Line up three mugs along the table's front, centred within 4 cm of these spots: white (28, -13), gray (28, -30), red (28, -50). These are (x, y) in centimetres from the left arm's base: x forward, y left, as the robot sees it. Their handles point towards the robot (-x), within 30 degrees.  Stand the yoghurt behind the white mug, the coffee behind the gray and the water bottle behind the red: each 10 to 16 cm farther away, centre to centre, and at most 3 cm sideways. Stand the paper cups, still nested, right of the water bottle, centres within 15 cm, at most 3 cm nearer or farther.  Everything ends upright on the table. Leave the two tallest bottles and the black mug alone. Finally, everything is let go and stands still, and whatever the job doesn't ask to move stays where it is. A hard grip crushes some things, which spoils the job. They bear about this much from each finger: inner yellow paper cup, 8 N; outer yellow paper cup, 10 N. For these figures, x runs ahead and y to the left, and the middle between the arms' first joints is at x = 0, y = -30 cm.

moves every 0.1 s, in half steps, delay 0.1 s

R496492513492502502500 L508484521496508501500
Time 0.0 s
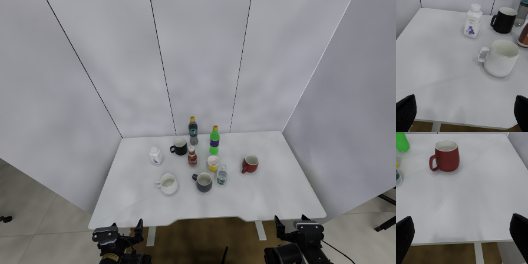C547 R584680299502549587600498498100 L424679298498551586599491508100

R495482525484502503500 L518468539491514504500
R492476540480504504500 L528456560489520504500
R491472549480504504500 L533450573491524504500
R490472551480504504500 L537454574493524504500
R489476557480506504500 L542462577495522503500
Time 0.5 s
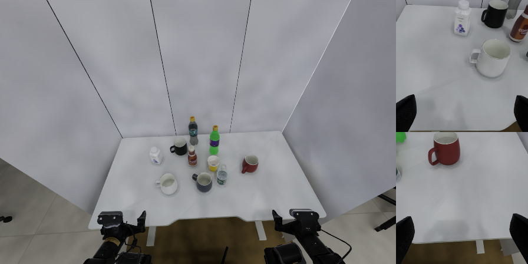C547 R582678305503561579600500496100 L429673308508559580600493496100

R488480564480506504500 L540468578495520503500
R488484564483506505500 L544474577495520503500
R487490568482504503500 L552480575495520503500
R488496572480506504500 L556486577495520503500
R488500574480508502500 L554488575495518503500
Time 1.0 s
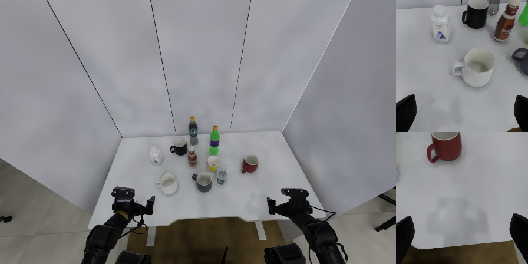C547 R579676317503574567600502493100 L438669322516565574598496482100

R488506576482508502500 L552494575495516503500
R489514578482508502500 L555500573495518503500
R490516575484506501500 L559504570495518503500
R490522575484506501500 L564508567496518503500
R488528574484506501500 L568512564496518501500
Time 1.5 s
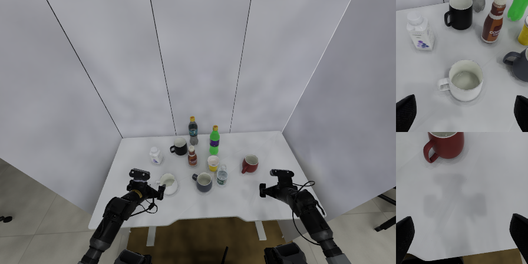C547 R577680331505584554599501489100 L447671336521571568596498472100

R490530571484508501500 L565514561496516501500
R490532571486508503500 L565518561496516503500
R490536573486508501500 L569524562496516503500
R492530571490506502500 L567522558498516500500
R493520577494504501500 L562516565500512500500
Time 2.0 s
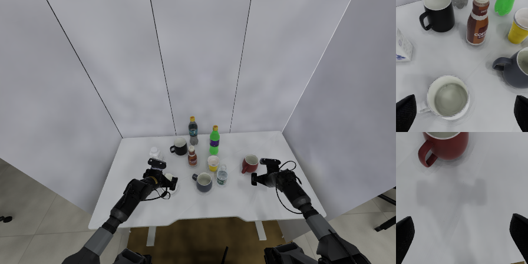C547 R574689344507591541599500484100 L460678348525576561593499462100

R494512583 L559510572500508500500
R496506582500502500500 L555506573502506498500
R498508582 L550506576
R500508582 L546506579
R501510577 L543506575
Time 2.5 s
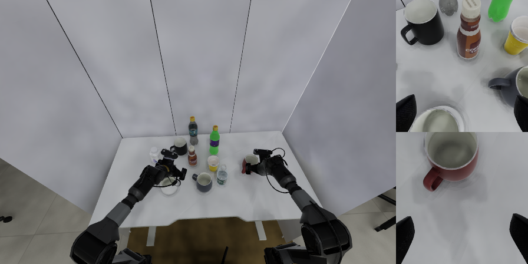C547 R572693360507592538599499483100 L469681363527577558591499459100

R501506557 L533502553
R503506546 L527504544
R502506542 L524504540
R504506542 L524504538
R503506538 L521504535
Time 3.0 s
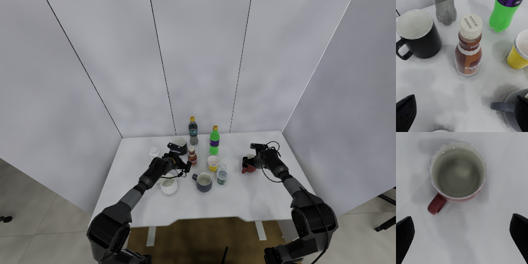C547 R572695369507592538599499483100 L474684372527577558591499459100

R504504532 L518502529
R503502528 L517500525
R505500526 L515500524
R505500524 L515498524
R505500524 L514498522
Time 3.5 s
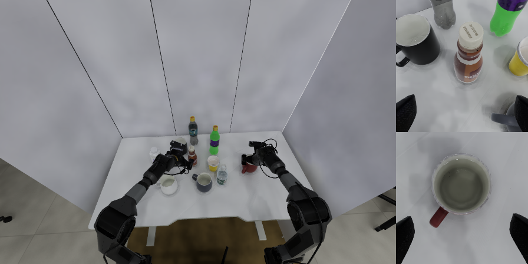C547 R571696373507592538599499483100 L476686376527577558591499459100

R504500522 L514498520
R505500517 L511498514
R505498513 L508496511
R504498511 L508494509
R504496509 L507492507
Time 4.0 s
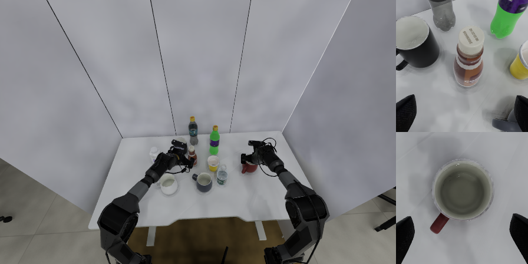C547 R571697375507592538599499483100 L477686378527577558591499459100

R504496509 L507494507
R504496509 L507494507
R505498507 L505494505
R503498505 L505496503
hold
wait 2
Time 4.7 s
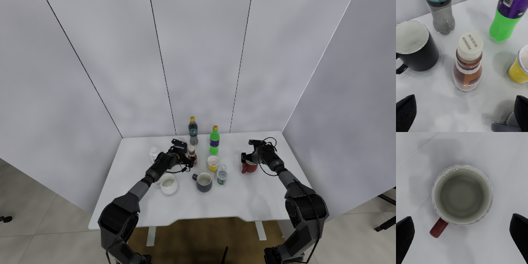C547 R572697376507592539599500483100 L477686379528576559591499459100

hold
R504520522 L517510523500502500470
R510536541 L531518545500502500470
R511536543 L531518543498502502484
R508538529 L526522540
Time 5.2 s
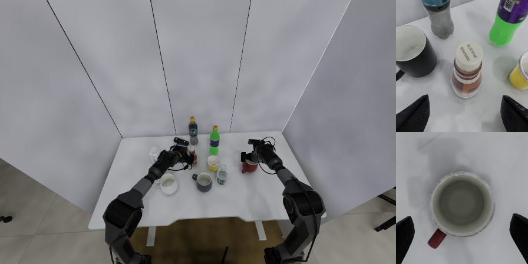C547 R573701381507592539598499483100 L481688384529576559591499458071

R503536516 L519520535
R500534510 L514522530
R501536504 L511522524
R502534500 L508518519
R504530499 L505514513
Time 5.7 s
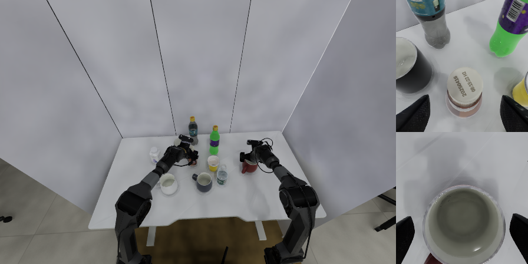C547 R573707384507591540599500483100 L485691392529575559590499457071

R504526497 L502512510
R504524497 L502512510
R504522497 L502512510
R505522497 L502512510
R505520495 L499510504
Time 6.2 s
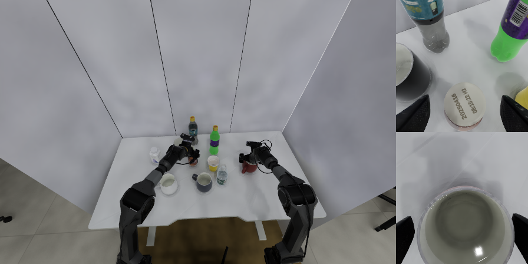C547 R573711385506591540599500484100 L487693395529575559590499457071

R505514493 L498506500
R503510493 L495504497
R503508493 L495504495
R503508493 L495504495
R503508493 L495504495
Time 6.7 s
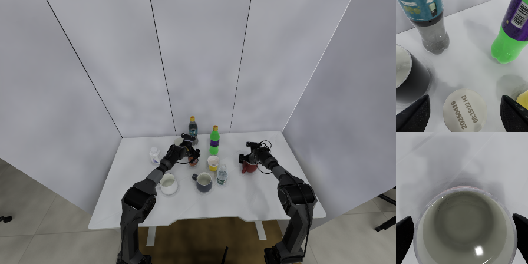C547 R573712385507591540599500483100 L487694396529575559591499457071

R503506495 L495504495
R501504496 L497502496
hold
hold
hold
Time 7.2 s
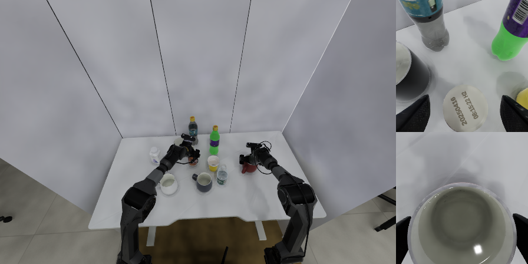C547 R574713384507592539599500483100 L487694395528576558591499458071

hold
R500498500500502500460 L498500500502500500460
R500498500500502500460 L500500500502500500460
R500498500500502500460 L500500500500500500460
R500500500500500500460 L500498500502500498464
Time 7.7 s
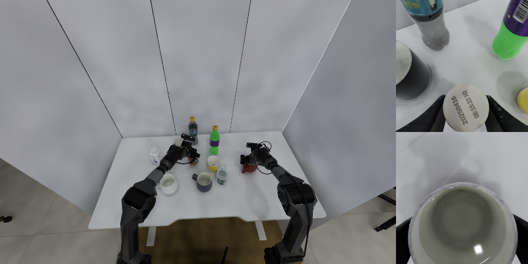C547 R574713384507592539598500482090 L486695395528577558590499457036

R500500500500500500460 L500498500502500498465
L500498500502500500466
L500498500500500500466
R500486500 L500484500
R500472500 L500472500
R500444500 L500442500
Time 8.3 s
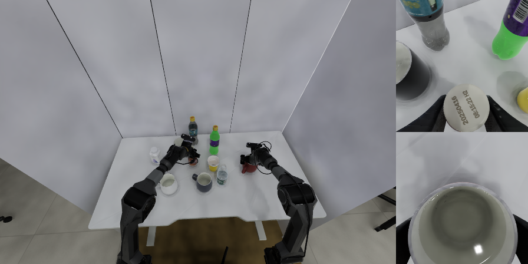C547 R574712383508592537598499482090 L486694394527578557591499458036

R498414502 L501414504
R498418509506500501490 L504420507505500497490
R494428520513498504490 L505440507507500495490
R494440522517498503490 L505464505507500496490
R494448520515498503490 L505470503505502497490
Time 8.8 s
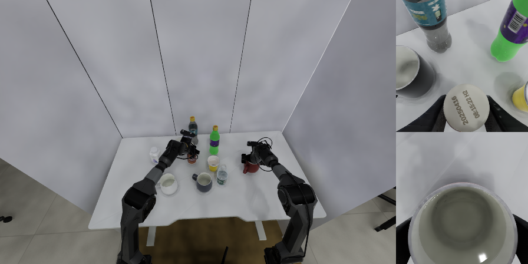C547 R574709382509594532598497481090 L486688394526579556591499458036

R496450519515498503490 L505470505507502496490
R496448519515498503490 L505470505507500495490
R495454517515498503490 L505472505507500495490
R498468513511500502490 L505476505505500497490
R499486506 L503480504
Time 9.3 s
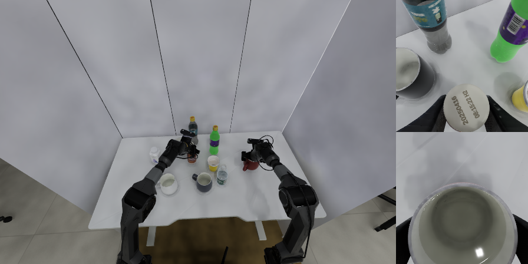C547 R574703383507592537598499482090 L486686395527578557591499458036

R501498504 L502486502
L502496500
hold
hold
hold
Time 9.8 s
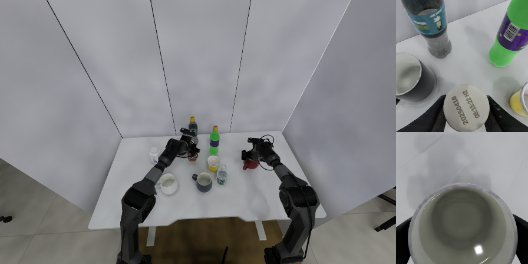C547 R574702384507592538598500482090 L486684395528577558590499457036

R491502484500492500490 L505502493
R479504467500484500490 L509502486
R464506444500470500490 L518504476
R455508429498462498490 L520510469
R458506441498466498490 L515512475
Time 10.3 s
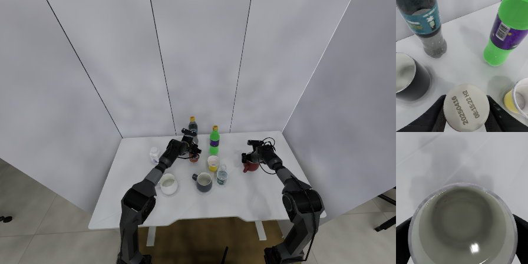C547 R570702375502592539600500496090 L490683391529577557590498457036

R453506440500466500490 L515512475
R453508436500462500490 L517510474
R461508449500468500490 L512508479
R458508443498466500490 L516508476
R453508438498462500490 L517510474
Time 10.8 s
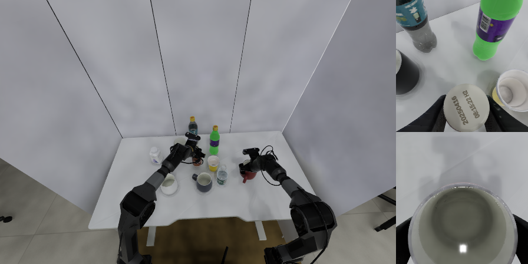C547 R563702364493592539598500518090 L494684386529577557590499457036

R464508450500468500490 L512510479
R459510445498466500490 L514514477
R455512438498462500490 L515518475
R451512428498454500490 L516530476
R449514429498454500490 L513538481
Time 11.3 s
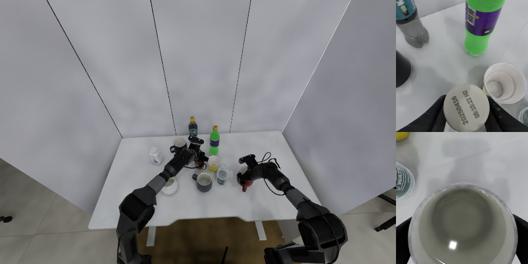C547 R556702353484592537591500541090 L498686380528577557590499457036

R463512446496466501490 L506532489
R471524459496474501490 L499530496
R477532466496478501490 L496526499
R479538467496480501490 L496526501
R480536471496482501490 L496524501
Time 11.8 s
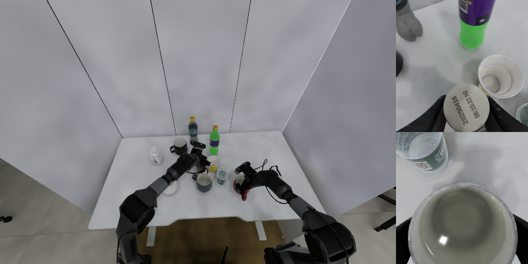C547 R551706345476591533581500559090 L499691379528577558591499458036

R484530481496488501490 L496520501
R487528488496494501490 L496518501
R490528492 L496518501
R492530491 L496518501
R494534489 L496518501
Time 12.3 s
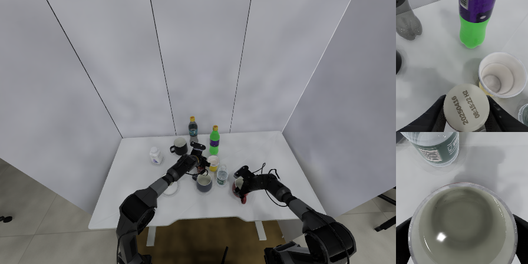C547 R550708344475591533579500561090 L499692379528576558591499458036

R494534489494498501490 L496518501
R494530489494498501490 L496518501
R494524491494498499490 L496516501
R494520491494498499490 L496516499
R494518491492498500490 L496516499
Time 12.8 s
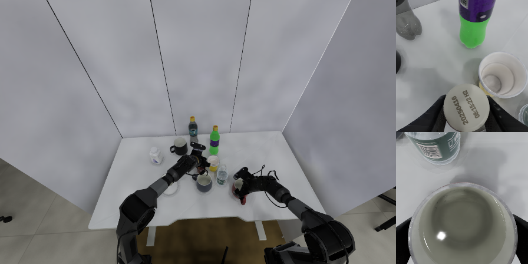C547 R549710344474591534579500561090 L499692379528576558591499458036

R494518491492498500490 L496516501
R494518491492498500490 L498512500
R494512491 L498508500
R496508493 L500506500
R499506494 L500506500
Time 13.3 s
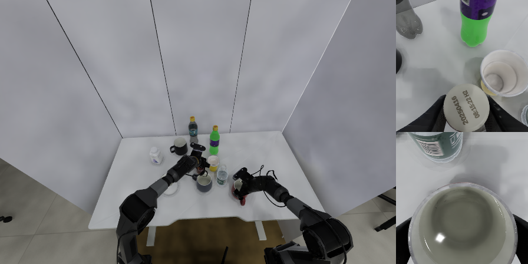C547 R549712343474591532579501562090 L499694379528576558591500458036

R499504494
R501502496
R501502496
hold
hold
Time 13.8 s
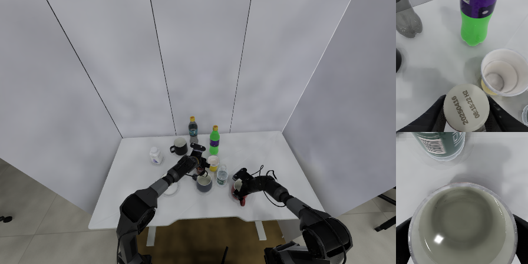C547 R549712342474592530578501562090 L499694379527577558591500458035

hold
hold
R500498500500500500514 L500498498500500500540
R500498500500500500510 L500498498500500500540
R500486500500500500508 L493486483500500500540
R503482495 L483478467498500500538
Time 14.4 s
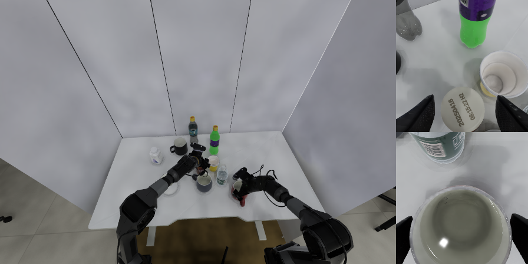C547 R548709344473591533578501562098 L499691378529575560590499457083

R507468486 L470462443496500501523
R514458477 L461454426495498503510
R519456472493500497500 L441468428490500510500
R524460469493502495500 L426482435485502517500
R524470469493502495500 L427500449483502520500
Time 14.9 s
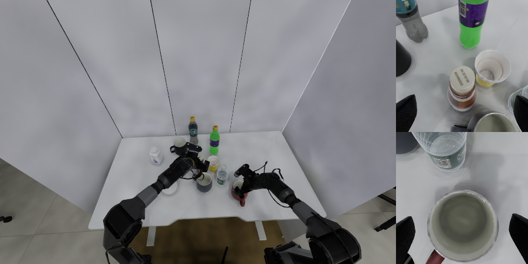C547 R549699342472590534578501562099 L493679368530574561590500456099

R521476473495504495500 L420522465480508524500
R518478480499508494500 L410538479476510525500
R515482485499510494500 L415544484474512525500
R507486493501512494500 L415546480472518524500
R496490499503514495500 L411544475470522522500
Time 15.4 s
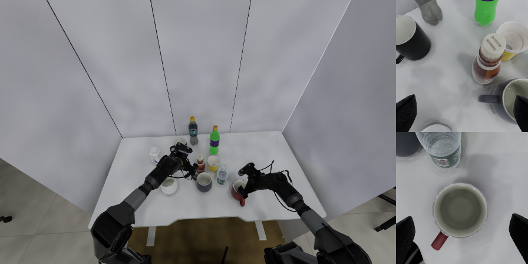C547 R551692340474589538581499558099 L477681366523582552586508449099

R496496501503512495500 L430536475475520517500
R491494508507512496500 L433534468474524513500
R487488515510514498500 L429534463472528512500
R479480516515514501500 L428542457471536508500
R475476519515516505500 L429550453472540503500
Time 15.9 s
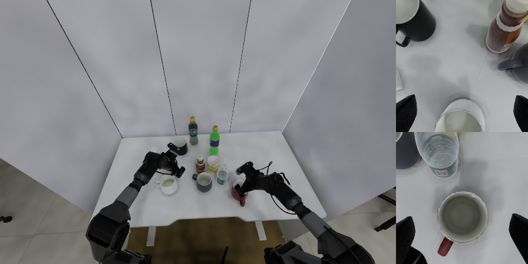C547 R547688341478586546586495551099 L462685363522590538575509435099

R471474518516514507500 L439554451477542498500
R471472516516514509500 L448552451480540494500
R480482510511510506500 L468538461484530493500
R479484508511508506500 L474532462488528490500
R479484508511506506500 L477528464489524488500
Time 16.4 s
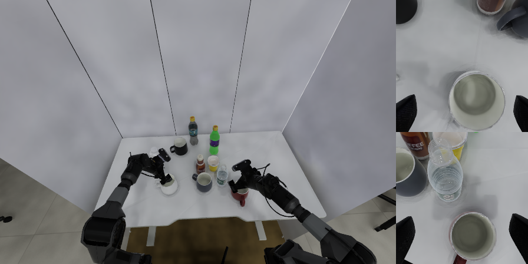C547 R540682344476579557590497543099 L450692358531591526557503418099

R477482509512506508500 L478528462489526486500
R487488507507504505500 L488522468490518490500
R489492504505504503500 L494516471492516489500
R491494504504502501500 L494516471492512489500
R489494504505502503500 L494516471493514487500
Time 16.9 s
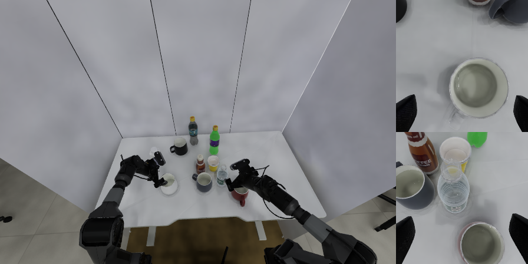C547 R537679345473574561591499540099 L446694356538589524549503413099

R489494504507502503500 L495516473493514487500
R488494502507502503500 L497514472493514487500
R490494502504502501500 L498512472494512489500
R493496504504502501500 L501512473492510489500
R496500503 L505510475492508489500
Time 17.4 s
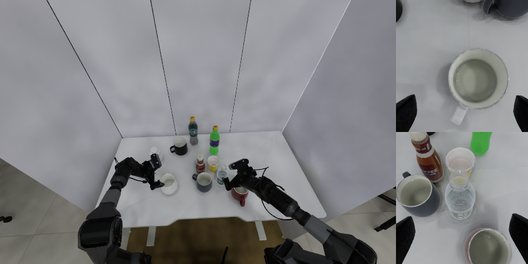C547 R534676345471571564592502539099 L443695355542588524544503410099

R501504504 L508510478490506492500
R503506504 L508510478490504492500
R502508502 L508508478488504492500
R502508502 L508508478488504492500
R502508502 L509508482491504494500
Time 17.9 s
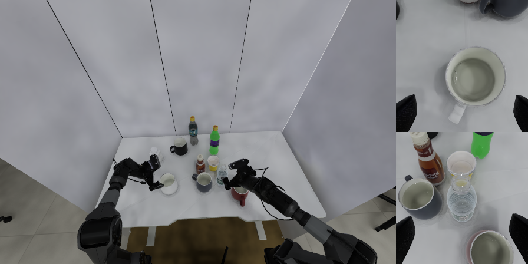C547 R534676345471570565592502539099 L444695353545587521542500409099

R502508502 L506506489495502497500
R502510502 L503506495
R502508500
R502510500
R502508500
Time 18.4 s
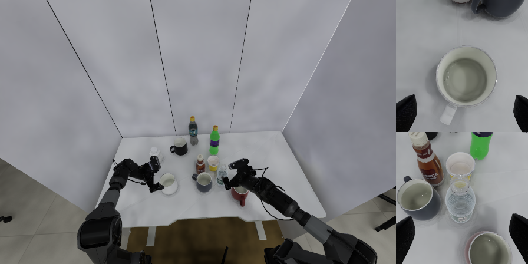C547 R534676345471570565592501539099 L445696352546587519542498409099

R500506500
R500504500
hold
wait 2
R488512523498500498469 L520520508500504500500
R478522543498498498469 L540536515500506500500
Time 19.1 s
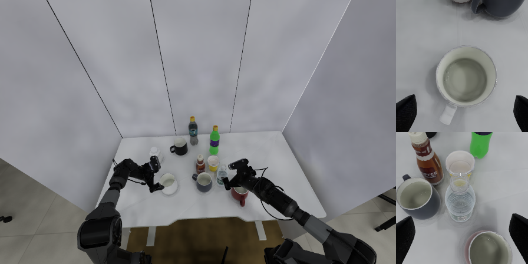C547 R533678347473572564592500539079 L446697352546587518541497409099

R473518548500498500482 L546542515500508500500
R475510550 L536544515502506500500
R478504545505500505500 L521542512502506500500
R481502540505500505500 L514538509
R485498536 L510532508502504502500
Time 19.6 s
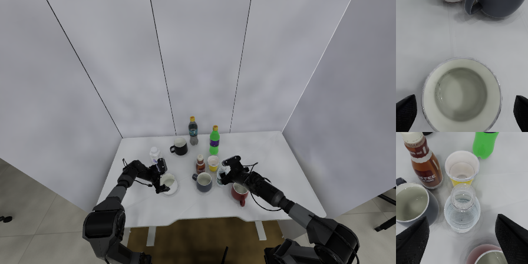C547 R529684354472572563592500540069 L451705353547587515537496407099

R488496531 L509526506
R491494526 L507522507502504502500
R490494522 L507520505
R490492520 L507518505
R490492522 L507518505502502500500
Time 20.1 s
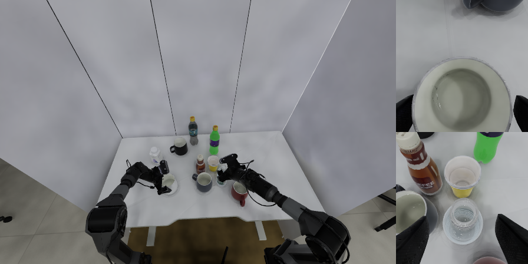C547 R527686359472572563591499541069 L453710354547587514535496406099

R492492522 L507516505
R495490515 L505510505
R498488511 L503506504
R498486509 L503502504
R500486508 L503502504
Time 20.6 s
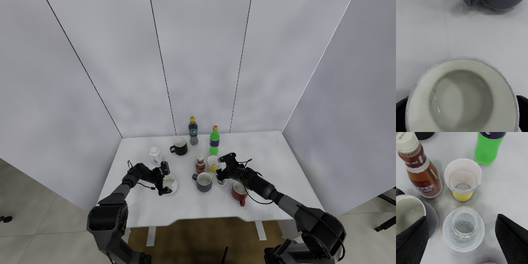C547 R526686360472572563591499541069 L453712354548587514534496406099

R497486507 L503502504
R497486507 L503502504
R499488504
R500492502
R500496502
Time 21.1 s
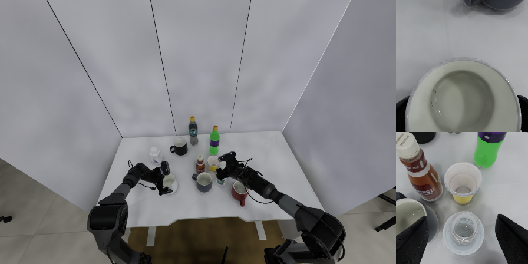C547 R526685361472571564592500540069 L453712354547587514534497406099

hold
hold
hold
hold
R500500500500500500460 L500498500500502500460
R500500500500500500460 L500500500500502500460
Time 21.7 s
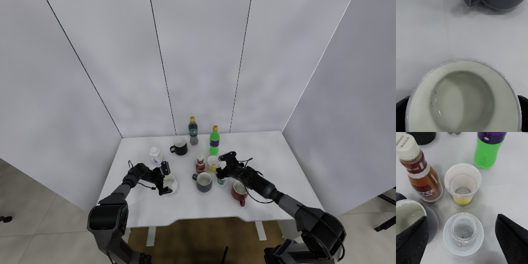C547 R526685361471571564592500540055 L453712354547587515534497406088

R500500500500500500460 L500500500500502500460
R500500500500500500464 L498500502500500500460
R500500498500500500471 L498500500500500500460
R500500498500500500471
R500500498500500500472
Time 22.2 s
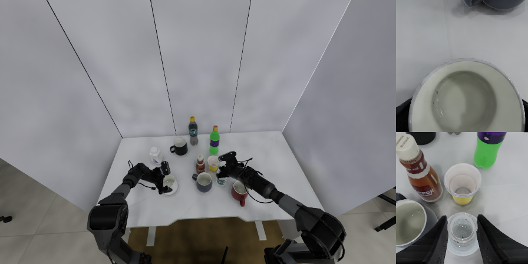C547 R526685361472571564592500540029 L453712354547587515534497406089

R500486500 L500486500
R500472500 L498472500500498500490
R500442500 L500444502500492500490
R498414500 L500414502500488500490
R496426503 L501422504504490499490
R496450501 L500442502506494499490
R498472498 L502466500
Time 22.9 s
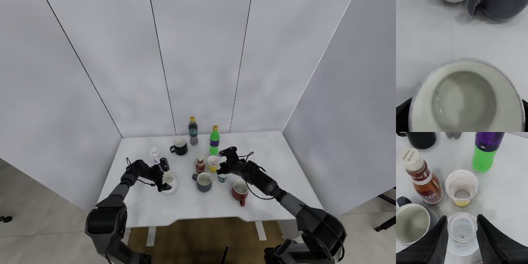C547 R526677361473573563592500540029 L453705355547587515538496408089

R498478498 L500474502
R498478500 L500474502
R496476501 L500474502
R496478501 L500478502
R498484500 L500484502
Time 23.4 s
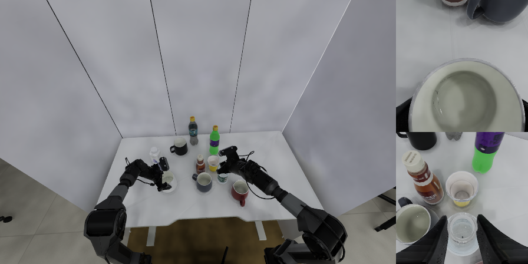C547 R526675361472572563592500540029 L453703354547587516539497408089

R500492500 L500492502
hold
hold
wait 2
R503500504 L502502498500492500490
R507502507 L503502495500484500490
